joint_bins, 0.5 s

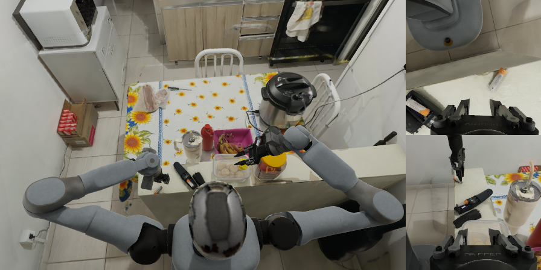R joints -137 -8 108 120 59 -31 -60, 339 -134 204, 6 74 -67, 100 -9 0, 35. L joints 99 33 -53 -133 18 -37 47, 311 215 56, 7 -9 -99, 25 97 -7, 34. Camera -128 30 1229, 51 -2 -86, -7 -100 -2

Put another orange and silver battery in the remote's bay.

128 128 128 128 128 128 128 87 122 130 137 129 163 104 104 87
